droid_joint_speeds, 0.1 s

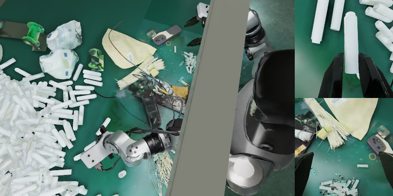R joints -8 -47 -47 -39 7 80 76, 239 -277 177, 72 31 -62, 38 -92 -2, 82. L joints -77 -8 68 7 -18 68 51, 403 197 78, 55 13 -82, 76 -49 43, 18. Camera 224 182 705, 12 -30 -95, -93 -37 0

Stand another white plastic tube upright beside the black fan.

[0.00, 0.00, 0.00, 0.00, 0.00, 0.00, 0.00, 0.00, -0.82, -0.47, 1.38, -0.98, -0.57, -0.45, 0.79, 0.85]
